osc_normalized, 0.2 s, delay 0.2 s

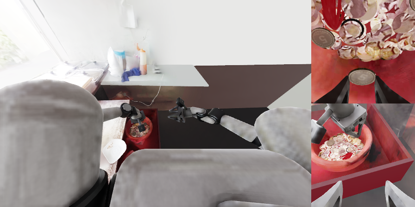R 435 -39 36, 22 87 -44, 97 -25 -1, 45. L 467 193 -89, 27 12 -96, -41 91 0, 27. Base. Camera 64 58 513, 70 0 -71, 0 -100 0

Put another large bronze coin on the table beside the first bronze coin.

[0.000, 0.000, 0.000, 0.000, 0.000, 0.000, -0.03, -0.039, -0.029, 0.197, -0.011, 0.020, 0.003, 0.50, 0.000, 0.000, 0.000]
